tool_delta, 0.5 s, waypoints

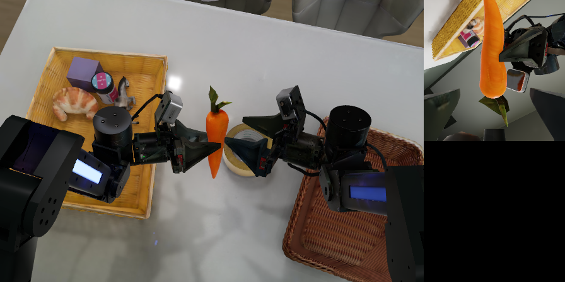R 50 684 272, -91 20 37, -41 -61 -68, 84. L 2 722 267, 98 14 15, -21 63 75, 28. Camera 895, 0 94 35, 100 0 0

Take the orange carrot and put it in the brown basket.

R505500501499501501500 L499501500499498501482
